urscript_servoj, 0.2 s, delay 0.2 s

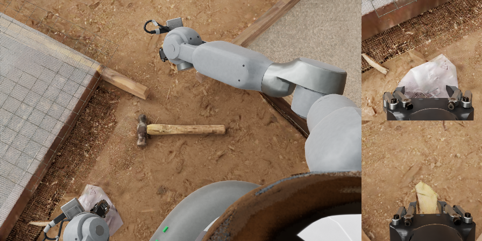R joints -39 55 2 60 84 -31 43, 528 -471 64, 35 -26 -90, -59 -81 0, 41. L joints 23 -60 59 -81 -93 22 -45, 411 72 39, 33 -8 -94, -28 -96 -1, 81. Camera 118 15 1247, 20 -26 -95, -79 -61 0
servoj([-0.6844, 0.9574, 0.0293, 1.0399, 1.4704, -0.5334, 0.7439]) # right
rq_move(148) # right
servoj([0.3988, -1.0520, 1.0321, -1.4098, -1.6266, 0.3867, -0.7851]) # left
rq_move(40) # left

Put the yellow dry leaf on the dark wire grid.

servoj([-0.6792, 0.8303, -0.0540, 1.3583, 1.5852, -0.6442, 0.8417]) # right
rq_move(167) # right
servoj([0.3805, -1.0032, 0.9818, -1.5652, -1.7551, 0.3344, -0.9702]) # left
rq_move(59) # left
